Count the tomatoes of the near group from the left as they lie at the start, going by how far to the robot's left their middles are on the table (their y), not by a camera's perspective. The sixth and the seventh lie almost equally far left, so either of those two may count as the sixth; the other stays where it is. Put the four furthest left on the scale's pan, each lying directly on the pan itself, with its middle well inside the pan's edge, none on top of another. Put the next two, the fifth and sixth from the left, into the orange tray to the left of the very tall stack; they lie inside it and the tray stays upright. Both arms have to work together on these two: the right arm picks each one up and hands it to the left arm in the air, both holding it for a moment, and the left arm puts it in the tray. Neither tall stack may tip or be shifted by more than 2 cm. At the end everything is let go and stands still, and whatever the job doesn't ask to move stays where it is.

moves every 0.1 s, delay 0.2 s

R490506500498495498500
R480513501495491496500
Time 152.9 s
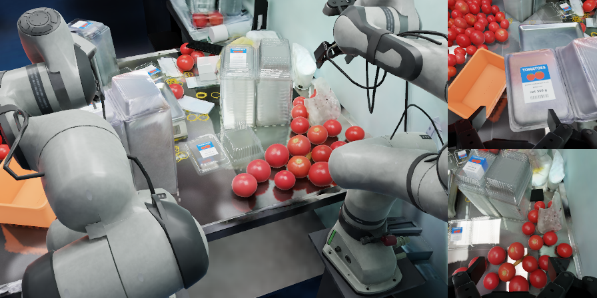C542 R576653511483587546595503530088e609607364 L407653458485587547596501529088e467608319

R470518502493488495500
R470516504493487495500
R471516503493487495500
R471517502493488495500
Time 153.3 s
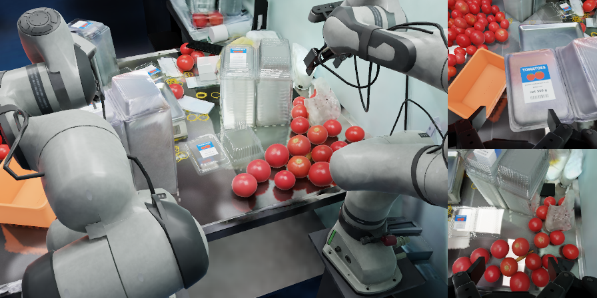C542 R566660511483592535589499545088e611600373 L407653458485587547596501529088e467608319

R470517502493488495500
R470517502493487495500
R471517501493487495500
R471518500493487495500
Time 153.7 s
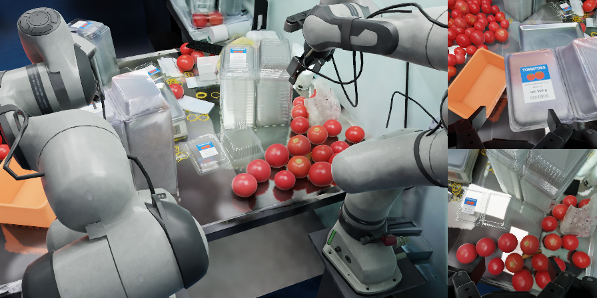C542 R555667511485596525581498559088e611592385 L407653458485587547596501529088e467608319

R471518499493487495500
R472519498493487495500
R473519498493487494500
R473520496493487494500
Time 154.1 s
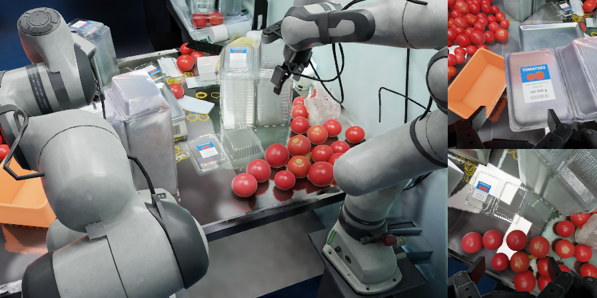C542 R542676511489599511566499575088e605585401 L407653458485587547596501529088e467608319

R474521494493488495500
R475522493493488495500
R477523491493487495500
R477522490492487495500
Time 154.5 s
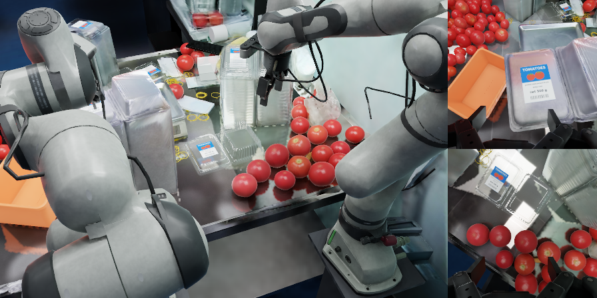C542 R532685508497600499551502586088e598581414 L407653458485587547596501529088e467608319

R480522489495486499500
R482521489499484504500
R485522485501484507500
R487522482501484508500
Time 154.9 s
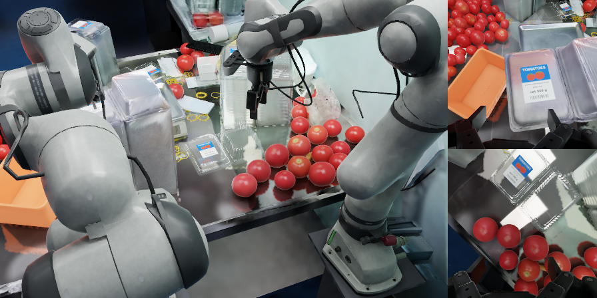C542 R523694504500600492531507595088e591580422 L407653458485587547596501529088e467608319

R488522483501483508500
R490522483501483509500
R492522480501483509500
R493522479501483509500
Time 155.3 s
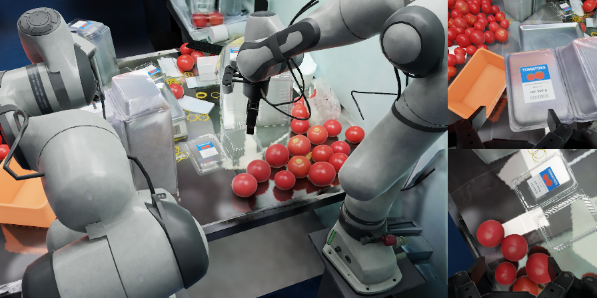C542 R519703497492599492509508599088e592580422 L407653458485587547596501529088e467608319

R495521477501483508500
R496520477501483508500
R499519477501483509500
R500518478501484509500
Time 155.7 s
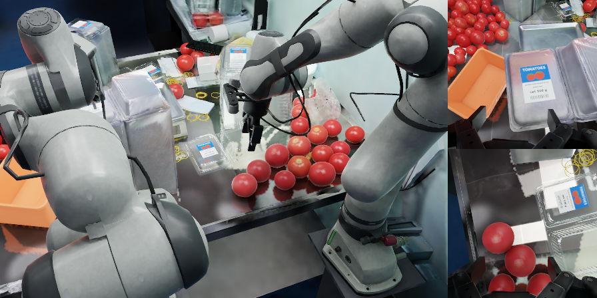C542 R516713487482598490479506598088e593580422 L407653458485587547596501529088e467608319

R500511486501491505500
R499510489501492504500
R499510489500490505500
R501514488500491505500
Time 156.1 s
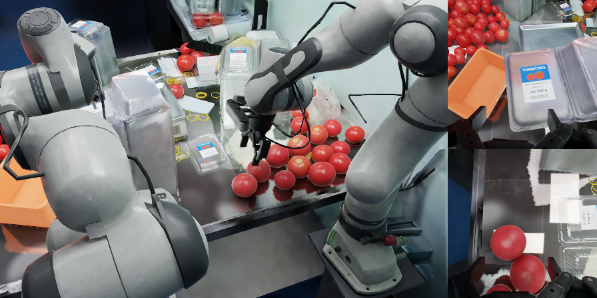C542 R516718481476596488462502592088e595580423 L407653458485587547596501529088e467608319

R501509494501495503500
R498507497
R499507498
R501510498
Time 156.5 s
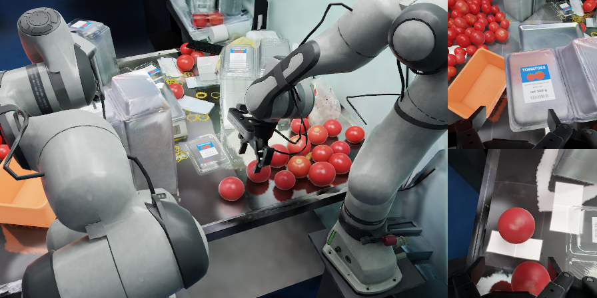C542 R516722477473595486454500589088e594580425 L407653458485587547596501529088e467608319

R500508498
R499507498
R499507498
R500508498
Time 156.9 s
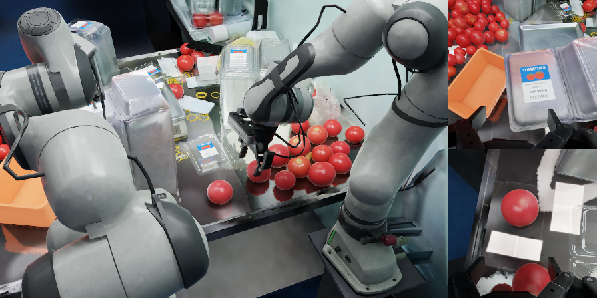C542 R517725476473595486454500589088e592580427 L407653458485587547596501529088e467608319

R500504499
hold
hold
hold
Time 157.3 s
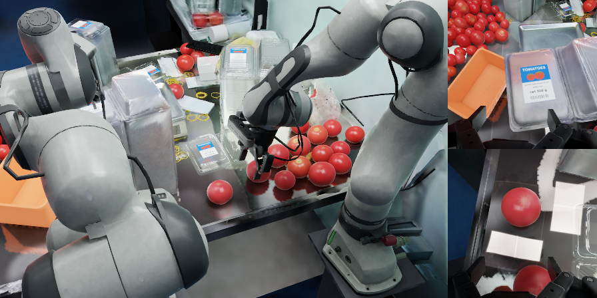C542 R517727476473595486454500589088e590580428 L407653458485587547596501529088e467608319

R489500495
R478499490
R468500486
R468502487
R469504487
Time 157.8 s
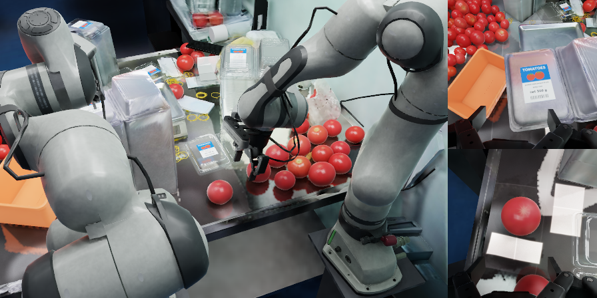C542 R509726472473595486454500589088e587581428 L407653458485587547596501529088e467608319

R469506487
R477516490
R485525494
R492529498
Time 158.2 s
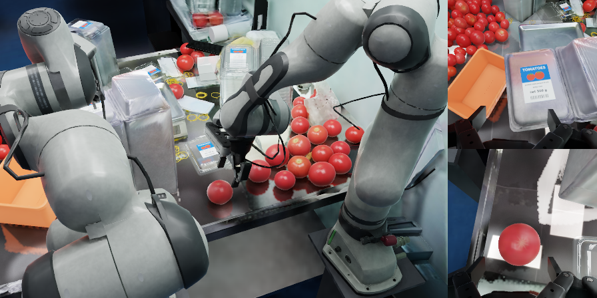C542 R499728467473595486454500589088e579581429 L407653458485587547596501529088e467608319

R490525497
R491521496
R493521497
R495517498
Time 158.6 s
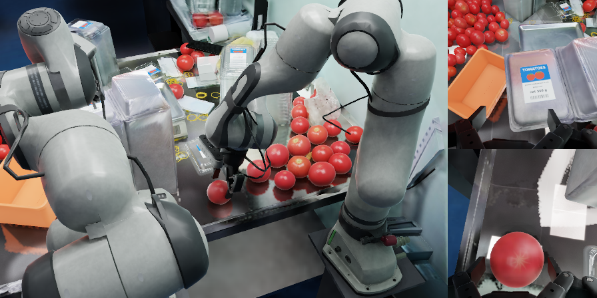C542 R495739465473595486454500589088e565585433 L407653458485587547596501529088e467608319

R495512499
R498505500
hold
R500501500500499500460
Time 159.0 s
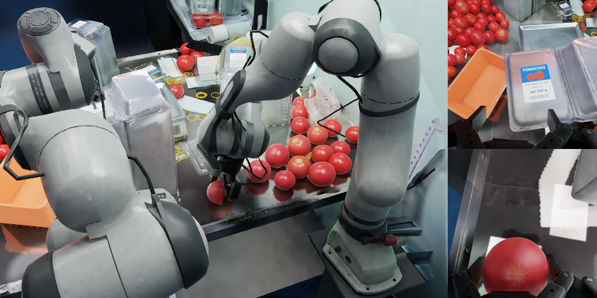C542 R493744465473595486454500589088e558588434 L407653458485587547596501529088e467608319

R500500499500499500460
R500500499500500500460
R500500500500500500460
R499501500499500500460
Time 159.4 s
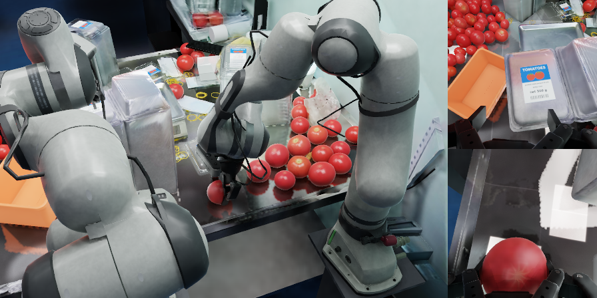C542 R493744465473595486454500589068e558588434 L407653458485587547596501529088e467608319

R499502500499500500460
R499491500500500500460
R499481500
R500460499
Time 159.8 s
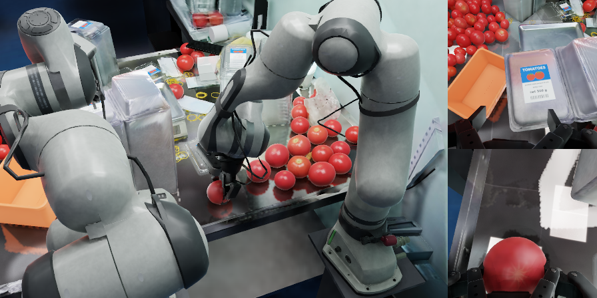C542 R493744465472595485454500589068e560587434 L407653458485587547596501529088e467608319

R502449498
R503445499
R503450499
R502473500
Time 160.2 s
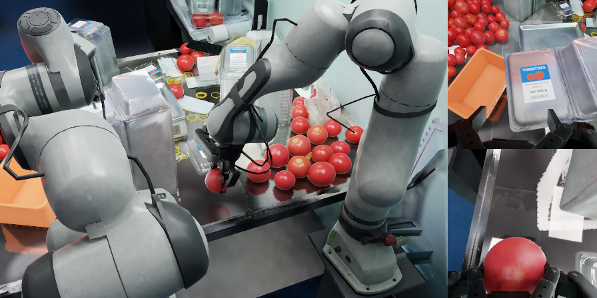C542 R492725465472595486454499589068e576582429 L407653458485587547596501529088e467608319

R501492500
R501505500
R499502501
R498497500
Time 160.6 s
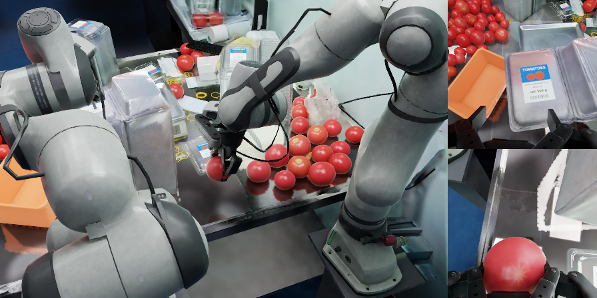C542 R493719465473595486454500589068e586580426 L407653458485587547596501529088e467608319

R499498499
hold
hold
hold
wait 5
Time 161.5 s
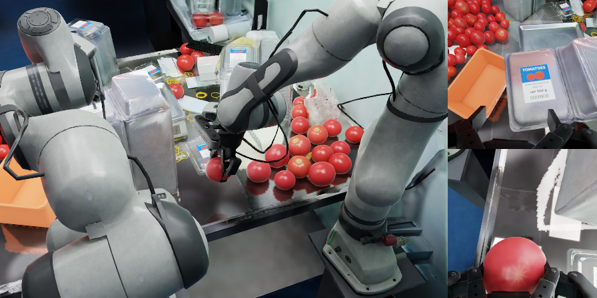C542 R493719465473595486454500589068e585580427 L407653458485587547596501529088e467608319

hold
R496497514
R491494527499501501490
R487493536
R487495535498501500490
R487495531
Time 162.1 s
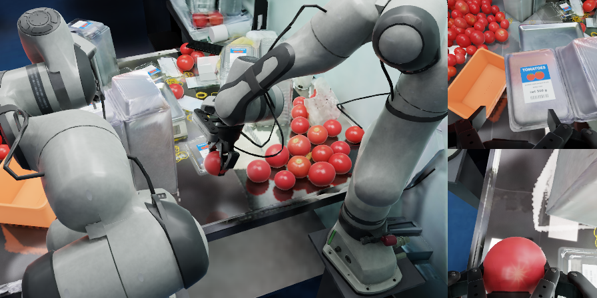C542 R490716474471595485455500589068e583581429 L407653458485587547596501529088e467608319

R488494533499501501490
R489495534
R489496533498501501490
R487495532
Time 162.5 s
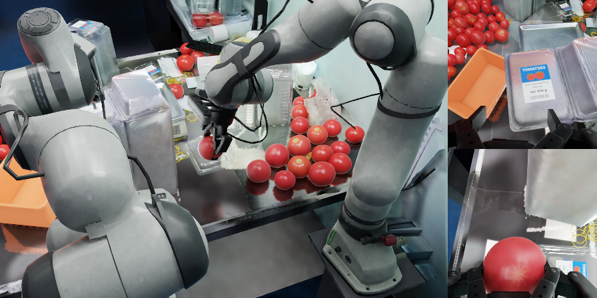C542 R486713487470594485456500590068e576582433 L407653458485587547596501529088e467608319

R486494533498501501490
R486494532
R486496532499501501490
R485496532
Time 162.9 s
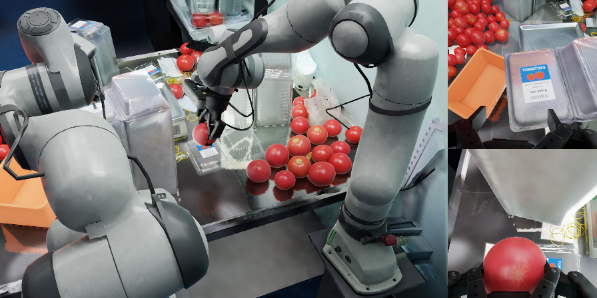C542 R481711500468593483457502590068e570585439 L407653458485587547596501529088e467608319

R484496532499501501490
R482495531498501501490
R481496531
R480496530498501500490
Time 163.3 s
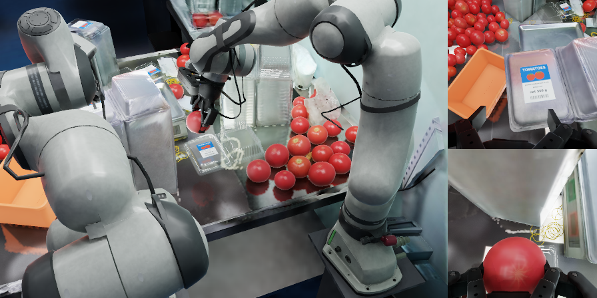C542 R474708512466592482459502591068e563589445 L407653458485587547596501529088e467608319

R479497529499502500490
R478497528499502501490
R477497527498501501490
R474497525496502503490
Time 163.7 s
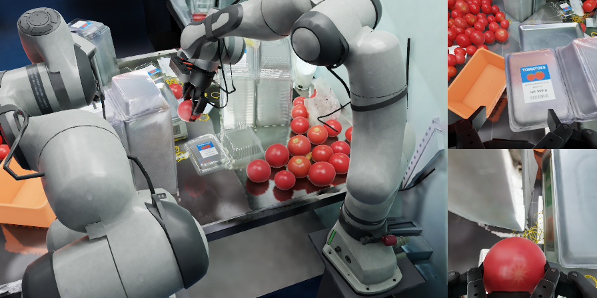C542 R466706524464592482461503592068e556594451 L407653458485587547596501529088e467608319

R472497525495503504490
R471499522494503505490
R470499520494503504490
R468500518494503505490
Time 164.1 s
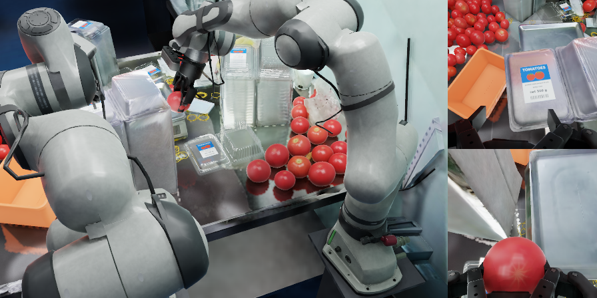C542 R456705533459588477464507593068e549602459 L407653458485587547596501529088e467608319

R467500516494503505490
R466501512494503505490
R465501512494503504490
R464502508494503504490
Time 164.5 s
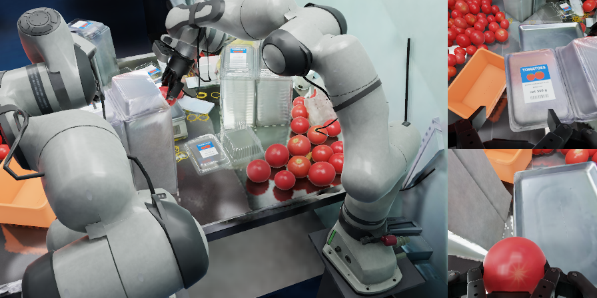C542 R444704539452583473467512594068e545611467 L407653458485587547596501529088e467608319

R465503506494503505490
R467510503495503505490
R470516501495503504490
R481513501497502501490
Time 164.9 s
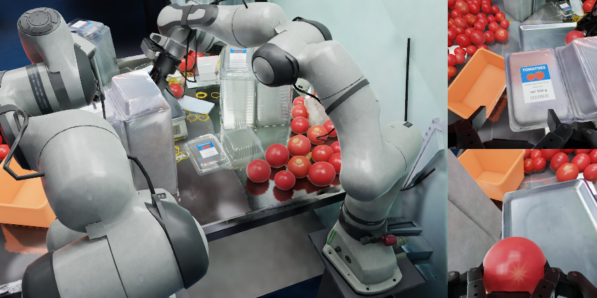C542 R428705542444576468470518594068e540624473 L407653458485587547596501529088e467608319

R487514500
R491513499
R489517497
R492515499
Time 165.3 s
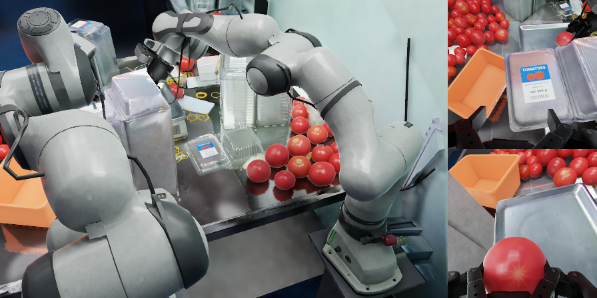C542 R423709541442574466471520594068e537631476 L407653458485587547596501529088e467608319

R495510500
R497508499
R497510499
R496512499
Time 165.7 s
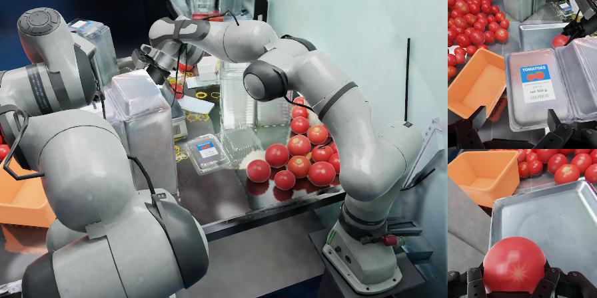C542 R420714541442574466471520594068e535635476 L407653458485587547596501529088e467608319

R497508499
R497508499
R497509499
R498509499
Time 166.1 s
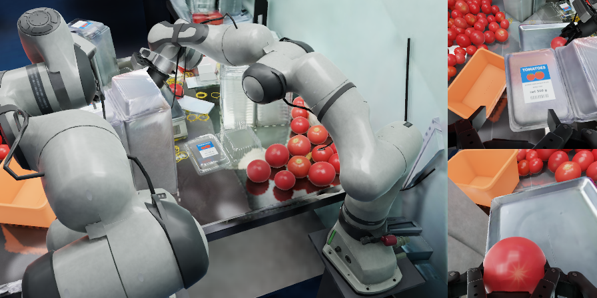C542 R419717540442574466471520594068e535637476 L407653458485587547596501529088e467608319

R499506500501500500520
R500502500501500500520
R500502500500500499520
R500502499500500499514
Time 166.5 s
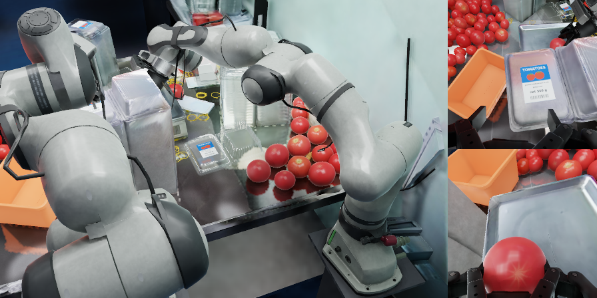C542 R418718540442574467471519594075e534638477 L407653458485587547596501529088e467608319

R501505499500500499505
R501506500
R501505500
R500504500
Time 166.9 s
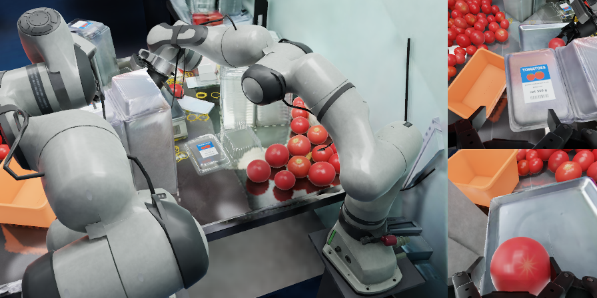C542 R418718540442574467471520594088e534638476 L407653458485587547596501529088e467608319

R500505500
R501505500
R501505500
R501505500
R500505499
R500505499
R500504500
R500503500
R500503500
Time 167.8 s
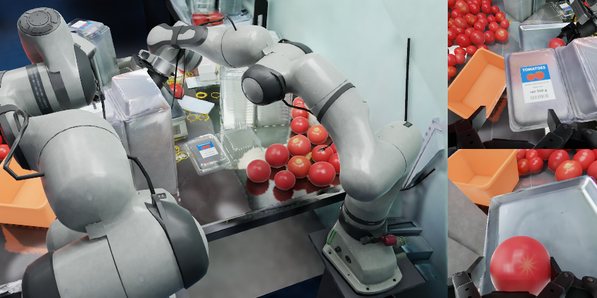C542 R418718540442574467471520594088e534638477 L407653458485587547596501529088e467608319

R500503500
R500503500
R500503500
R500502500
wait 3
R508486505
R516472509
R529457507
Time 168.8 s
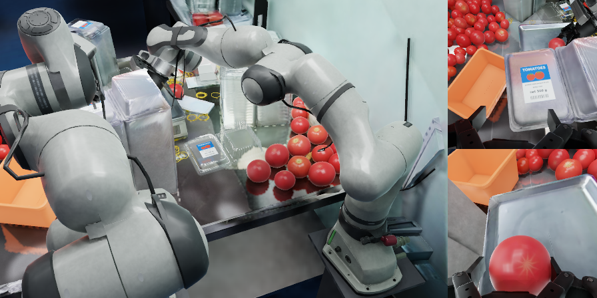C542 R418718540442574467471519594088e535637476 L407653458485587547596501529088e467608319

R536455502
R540460493
R542463489501499500500
R542468487
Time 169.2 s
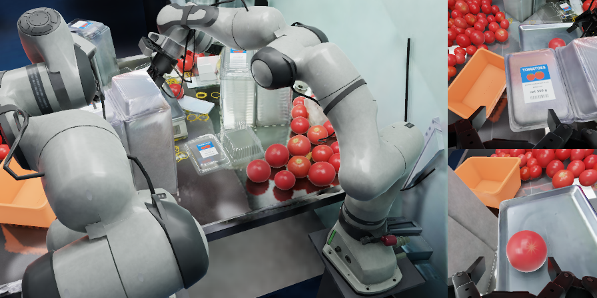C542 R431699543442574467472519594088e543621474 L407653458485587547596501529088e467608319

R540469488501500501500
R534477488
R531482489501500500500
R528485489
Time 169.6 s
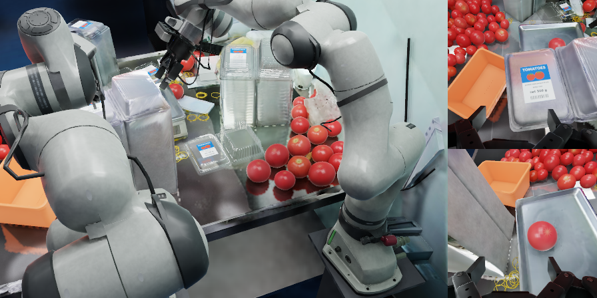C542 R445687539442575468471518594088e552606467 L407653458485587547596501529088e467608319

R529486489
R531487487501500501500
R533489487
R533492486
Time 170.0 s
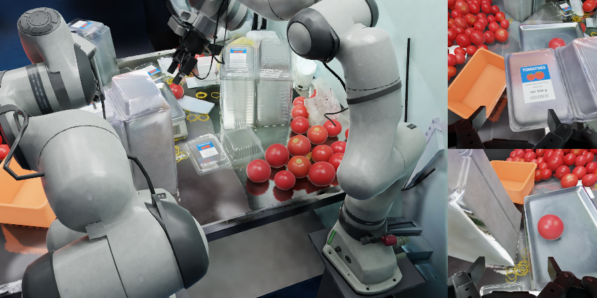C542 R456681535442575469471517594088e560597461 L407653458485587547596501529088e467608319

R532494486
R532498484501500499500
R532500483502500498500
R531503483503500497500
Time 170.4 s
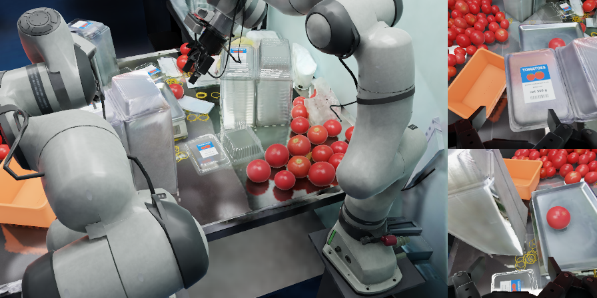C542 R471677529442575469471516594088e569589452 L407653458485587547596501529088e467608319

R531506484503500497500
R531510484503501496500
R530511483503501496500
R529514482504501496500
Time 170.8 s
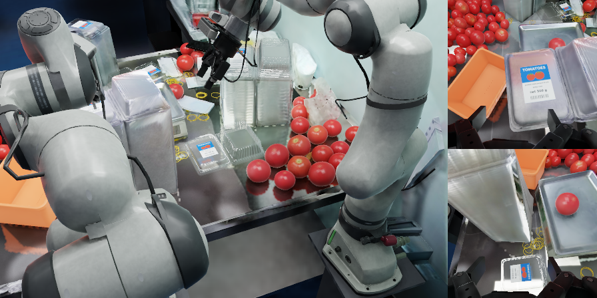C542 R483679523445579473472514595088e576585444 L407653458485587547596501529088e467608319

R527515483503501496500
R526518483503501496500
R525518483503500496500
R524520483503500496500
